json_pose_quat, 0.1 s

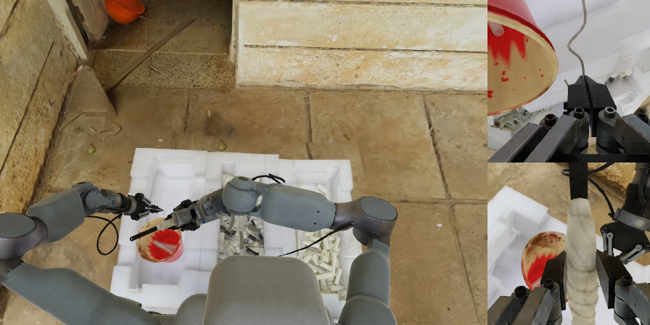R 336 262 420, -7 75 -66, 83 41 37, 25. L 439 328 256, 20 -60 -77, 95 -9 31, 2. Camera -16 37 1503, 47 0 -88, 4 -100 2
{"right": {"position": [0.336, 0.262, 0.420], "rotation": [0.226, -0.419, -0.808, -0.347], "gripper": 0.025}, "left": {"position": [0.439, 0.328, 0.256], "rotation": [0.314, 0.728, 0.597, -0.123], "gripper": 0.002}}

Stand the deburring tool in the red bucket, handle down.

{"right": {"position": [0.338, 0.280, 0.413], "rotation": [0.235, -0.440, -0.788, -0.361], "gripper": 0.000}, "left": {"position": [0.433, 0.331, 0.251], "rotation": [0.313, 0.729, 0.596, -0.124], "gripper": 0.000}}
